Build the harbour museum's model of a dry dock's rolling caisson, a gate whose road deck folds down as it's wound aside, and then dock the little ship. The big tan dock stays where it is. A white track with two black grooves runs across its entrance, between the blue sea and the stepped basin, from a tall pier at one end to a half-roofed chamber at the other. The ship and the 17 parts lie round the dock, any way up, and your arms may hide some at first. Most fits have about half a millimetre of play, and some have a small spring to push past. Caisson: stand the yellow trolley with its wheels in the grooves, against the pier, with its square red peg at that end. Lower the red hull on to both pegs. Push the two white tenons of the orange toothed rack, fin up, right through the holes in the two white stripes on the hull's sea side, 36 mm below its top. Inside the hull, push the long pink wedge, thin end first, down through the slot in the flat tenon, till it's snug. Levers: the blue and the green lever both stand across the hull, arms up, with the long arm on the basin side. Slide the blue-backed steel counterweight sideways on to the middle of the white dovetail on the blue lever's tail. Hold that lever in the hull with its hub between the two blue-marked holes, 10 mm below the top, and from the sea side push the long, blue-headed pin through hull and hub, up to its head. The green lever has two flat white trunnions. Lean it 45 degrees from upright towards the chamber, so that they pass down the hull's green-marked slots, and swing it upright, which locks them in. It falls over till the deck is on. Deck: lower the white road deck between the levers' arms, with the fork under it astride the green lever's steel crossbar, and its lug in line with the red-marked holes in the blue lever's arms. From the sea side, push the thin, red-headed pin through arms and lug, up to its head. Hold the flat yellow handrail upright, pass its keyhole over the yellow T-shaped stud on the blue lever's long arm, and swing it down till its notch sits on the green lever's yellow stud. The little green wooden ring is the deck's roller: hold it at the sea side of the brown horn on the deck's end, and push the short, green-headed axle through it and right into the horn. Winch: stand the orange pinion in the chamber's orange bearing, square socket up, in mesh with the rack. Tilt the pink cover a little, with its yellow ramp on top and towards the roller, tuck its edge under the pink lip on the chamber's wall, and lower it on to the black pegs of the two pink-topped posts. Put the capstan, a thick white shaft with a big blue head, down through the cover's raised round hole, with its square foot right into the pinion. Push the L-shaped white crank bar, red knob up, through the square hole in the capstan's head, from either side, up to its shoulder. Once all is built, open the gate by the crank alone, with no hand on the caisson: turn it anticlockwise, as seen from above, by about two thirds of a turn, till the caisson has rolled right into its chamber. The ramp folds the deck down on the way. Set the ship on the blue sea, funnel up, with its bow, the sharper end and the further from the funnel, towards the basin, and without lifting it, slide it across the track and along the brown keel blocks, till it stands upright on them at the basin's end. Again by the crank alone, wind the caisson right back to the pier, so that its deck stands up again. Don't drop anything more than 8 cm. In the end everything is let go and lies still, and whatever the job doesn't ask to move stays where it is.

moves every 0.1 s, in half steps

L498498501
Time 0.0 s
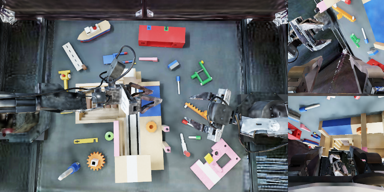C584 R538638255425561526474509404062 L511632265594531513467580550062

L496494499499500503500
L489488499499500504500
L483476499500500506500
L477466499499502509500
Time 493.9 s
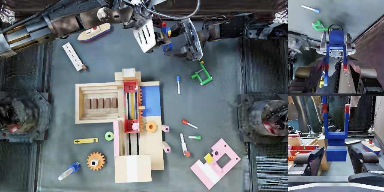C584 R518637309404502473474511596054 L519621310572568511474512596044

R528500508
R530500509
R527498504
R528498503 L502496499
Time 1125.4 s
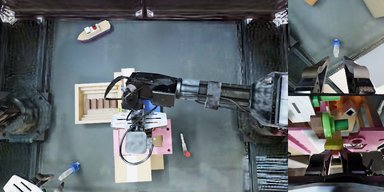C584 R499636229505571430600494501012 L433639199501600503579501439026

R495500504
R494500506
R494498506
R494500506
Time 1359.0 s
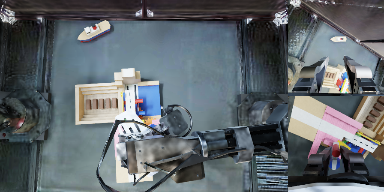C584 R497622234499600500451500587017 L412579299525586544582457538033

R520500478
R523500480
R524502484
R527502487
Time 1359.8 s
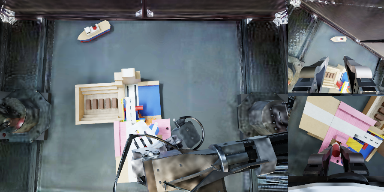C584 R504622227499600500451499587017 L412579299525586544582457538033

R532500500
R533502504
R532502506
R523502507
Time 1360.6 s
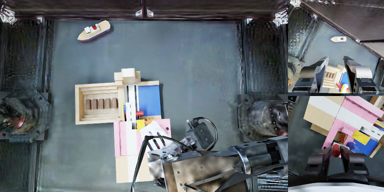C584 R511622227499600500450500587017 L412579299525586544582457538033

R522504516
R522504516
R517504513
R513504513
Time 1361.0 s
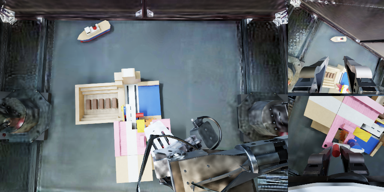C584 R513622228499600500450499587017 L412579299525586544582457538033

R508504512
R508504512
R508504510
R508502510
R508502510
R508504510
R508504512
R508504512
R508504512
R508504510
R508504510
R506502511
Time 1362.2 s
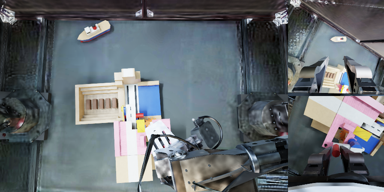C584 R513622228499600500451499587017 L412579299525586544582457538033

R505502509
R505504509
R505504509
R505502509
R505502509
R505502509
R505502509
R505502509
R504502507
R502504506
R499502504
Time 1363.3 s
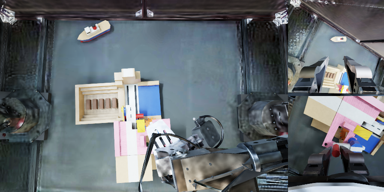C584 R514622228499600500451500587017 L412579299525586544582457538033

R499502504
R499504504
R499504504
R499504504
R499504504
R499504504
R499504504
R499502504
R499502504
R502502506
R504502507
R506502506
R505502509
R504502507
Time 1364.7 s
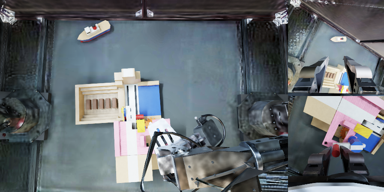C584 R515622229500600499451500587017 L412579299525586544582457538033

R504502507
R504502507
R502502506
R499502504
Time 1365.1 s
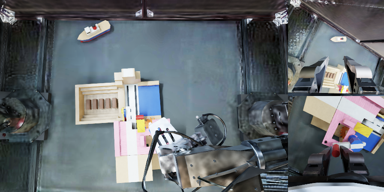C584 R515622229500600499451500587017 L412579299525586544582457538033

R499502504
R499502504
R499502504
R499502504
R499502504
R499502504
R499502504
R499502504
R499502504
R499502504
R499502504
R499502504
R502502506
R503502508
R503502509
R505502509
R508502510
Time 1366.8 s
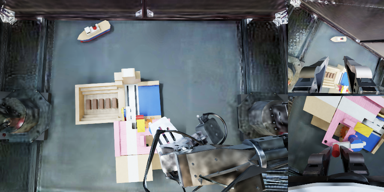C584 R516622229499600499451500587017 L412579299525586544582457538033

R506502513
R508502510
R506502511
R506502511
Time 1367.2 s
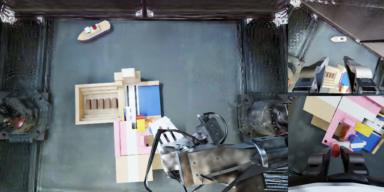C584 R516622229499600499451500587017 L412579299525586544582457538033

R506500511
R506500511
R506500511
R506500511
R506500511
R506500511
R506500511
R506500511
R506500511
R503502509
R506502511
R506500511
R503502509
R501502508
R498502507
R497500505
R498502507
R498502507
R498500507
R498500507
R498502507
R497502505
R497502505
R497502505
R498502507
R498502507
R498502507
R498502507
R497502505
R498502507 L512512517496498501529
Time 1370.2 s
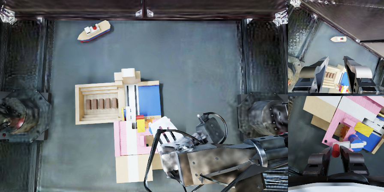C584 R516622229499600499451501587017 L412579300525586544582457538038

R498500507 L522520533495498504529
R498500507 L533536548492496507517
R498502507 L539542552490498508500
R498502507 L537538547492498507500
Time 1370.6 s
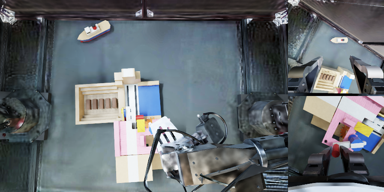C584 R516622229499600499451501587017 L417584306521589540583462541061

R497502505 L534540545494498506500
R498502507 L536544545494498506500
R498502507 L538544544494500506500
R498502507 L537550542494500508500
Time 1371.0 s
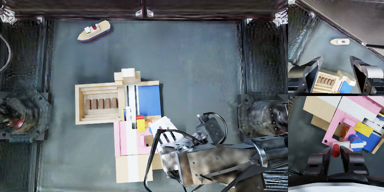C584 R516622229499600499451501587017 L424594316516592535584469544061

R498502507 L539554540494498508500
R498502507 L538550538494498508500
R498502507 L537556536494500508500
R497502505 L537556534494500508500
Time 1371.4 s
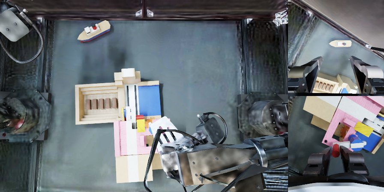C584 R516622229499600499451501587017 L431605323510595530585476547061

R497502505 L536554532496500506500
R498502507 L535554528496500506500
R498502507 L534556526496502508500
R497502505 L534554525496502508500
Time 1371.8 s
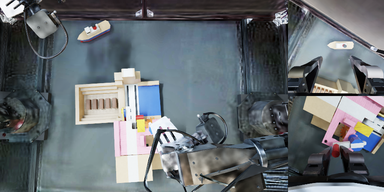C584 R516622229499600499451501587017 L436617328504597525586484548061

R497502505 L535556522498502507500
R497502505 L534556520498502507500
R498502507 L532554519498502507500
R497500505 L528556516498502507500
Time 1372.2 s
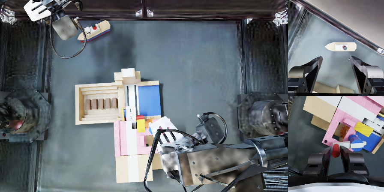C584 R516622229499600499451501587017 L441630332499598521587491548061

R498500507 L530558515497502505500
R498502507 L525544513499502504500
R498502507 L525544511499502504500
R499502504 L522542509501502504500
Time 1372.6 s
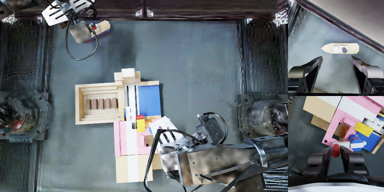C584 R516622229499600499451501587017 L445641333495598517588496548061

R498500507 L520530508
R498502507 L515522506503500501500
R498502507 L510520505501500502500
R499502504 L510518505
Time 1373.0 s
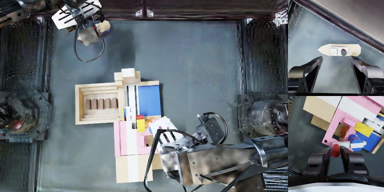C584 R516622229499600499451501587017 L447650334491598516588500548061

R498502507 L510506505
R498500507 L508500506504502499500
R497500505 L508498504
R498502507 L506500504
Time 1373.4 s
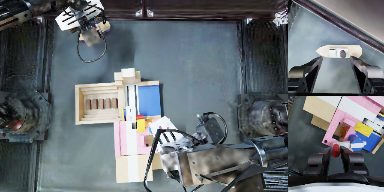C584 R516622229499600499451501587017 L447653335491598516588501548061

R499502504 L505500503504500499500
R498502507 L503496501
R498500507 L500498500
R498502507 L502500499
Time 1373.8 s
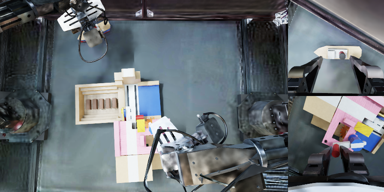C584 R516622229499600499451501587017 L448655336491598516588500548061

R499502504
R498502507 L500492500
R498500507 L499490498
R498502507 L499488498
R498500507 L500488500
R498502507 L499488498
R499502504 L499488498
R498502507 L499488498
R498502507 L500486500
R498502507 L500486500
R498502507 L502486499
R498502507 L502486499
R499502504 L502486499
R499502504 L500492500
R498500507 L501498502
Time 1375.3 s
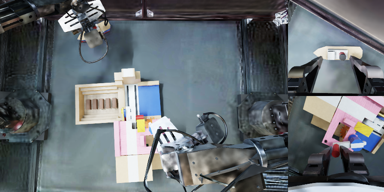C584 R516622229499600499451501587017 L448656336491598516588500548061

R498500507 L499504503
R498502507 L499508504502498499500
R498500507 L497510503
R499502504 L495510504
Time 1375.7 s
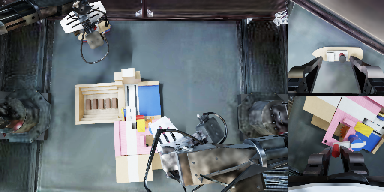C584 R516622229499600499451501587017 L448659336491598516588500548061

R499502504 L497504503
R499502504 L497502503
R498502507 L495502504
R498500507 L495502504
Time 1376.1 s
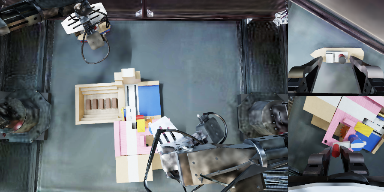C584 R516622229499600499451501587017 L448661336491598516588500548061

R499502504 L495500504
R498502507 L495496504
R498500507 L495494504
R498502507 L495494504
R499502504 L494494502
R498500507 L494492502
R498500507 L495492504
R499502504 L495492504
R498502507 L495492504
R498502507 L495492504
R498502507 L495492504
R498502507 L495492504
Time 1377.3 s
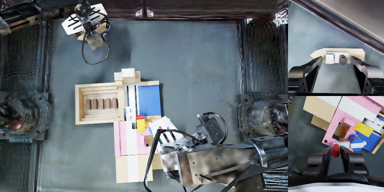C584 R516622229499600499451501587017 L448662336491598516588500548061

R498502507 L497492503
R498502507 L499492503
R498502507 L501492502
R498502507 L500494500
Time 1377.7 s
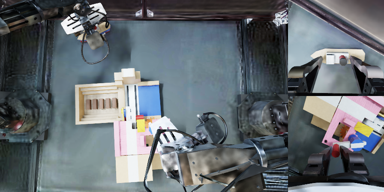C584 R516622229499600499451501587017 L447661337491598517587500548061

R499502504 L500496500
R498502507
R499502504
R498502507
R498502507 L500502500
R498502507 L503504501
R498502507 L500506500
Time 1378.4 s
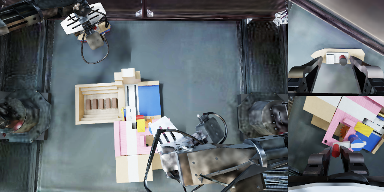C584 R516622229499600499451501587017 L447661337491598517587499549061

R499502504 L500508500
R498502507 L500508500
R498500507 L500510500
R499502504 L499510498
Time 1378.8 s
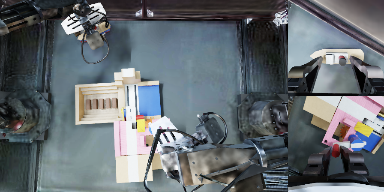C584 R516622229499600499451501587017 L448661337492598518587499549061

R499502504 L499510498
R498502507 L497510499
R498502507 L499508498
R498502507 L497508499
R498502507 L497508499
R499502504 L497508499
R499502504 L497508499
R498502507 L497508499
R498500507 L497508499
R499502504 L499508498
R499502504 L499506498
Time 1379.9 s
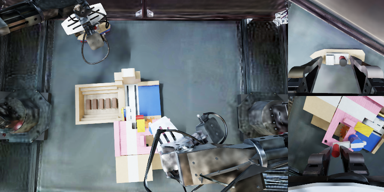C584 R516622229499600499451501587017 L447662337491598517587499549061

R498502507
R498502507
R499502504
R498502507
R498502507
R499502504
R499502504
R499502504 L502500499500500500460
R498502507 L502500499500500500460
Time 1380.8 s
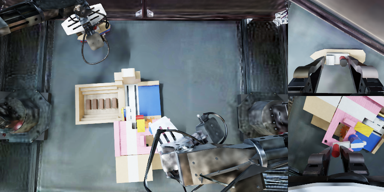C584 R516622229499600499451501587017 L447662337491598517587500549047

R498502507 L500500500500500500460
R498502507 L502500499500500500460
R499502504 L502500499500500500460
R499502504 L502500499500500500460
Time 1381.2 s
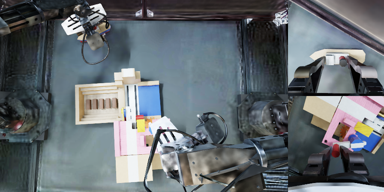C584 R516622229499600499451501587017 L447662337491598517587500549046

R498502507
R498500507
R498502507
R499502504
R499502504
R498502507
R498500507
R499502504
R499502504
R499502504
R498502507
R498500507
R498502507
R498502507 L501492497
R499502504 L499486496
R498502507 L500478494
R498502507 L499472492
R498502507 L501470477
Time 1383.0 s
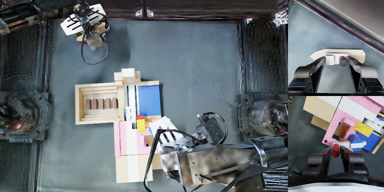C584 R516622229499600499451501587017 L447661335490598516587501550046

R499502504 L501468464
R498502507 L501470447
R498502507 L502474438
R499502504 L500480432
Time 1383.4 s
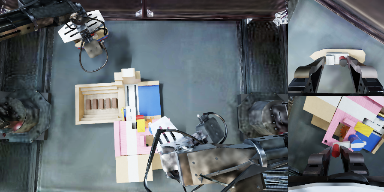C584 R516622229499600499451501587017 L446659326490598515586501550046

R499502504 L499484429
R498502507 L500488430504506499490
R497500505 L498490437502506499490
R499502504 L498490456
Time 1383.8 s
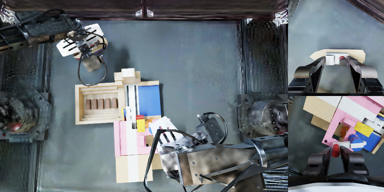C584 R516622229499600499451501587017 L446658315490598516587501549046

R498502507 L499492465
R498502507 L499494466
R499502504 L500494468
R499502504 L500496475
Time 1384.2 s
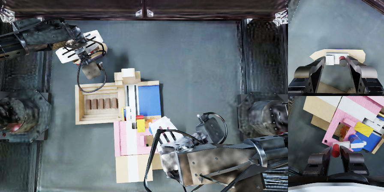C584 R516622229499600499451501587017 L446658310490598515587501549046

R498502507 L500500481
R499502504 L499504484
R499502504 L500500487
R498502507 L501500489503504501490
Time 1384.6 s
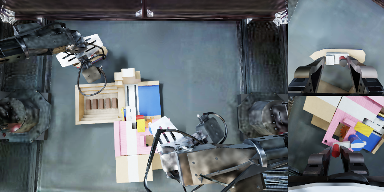C584 R516622229499600499451501587017 L446660307490598515587501549046

R498502507 L500502487
R498502507 L500502487
R498502507 L499502490
R498502507 L498498494
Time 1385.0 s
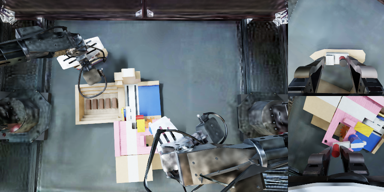C584 R516622229499600499451501587017 L446661306490598516587501549046

R498502507 L501496496
R498502507 L499496498
R498502507 L499496498
R498502507 L499496498
R498502507 L499496496
R498502507 L501494497
R497502505 L501496497
R498502507 L501496497
R498502507 L499496498
R499502504 L499496498
R498502507 L499496498
R498502507 L500494500
R499502504 L500494500
R499502504 L499496498
R498502507 L499498498
R498502507
R498502507 L500500500
R498502507 L498502501500500500490
R498502507 L498504501
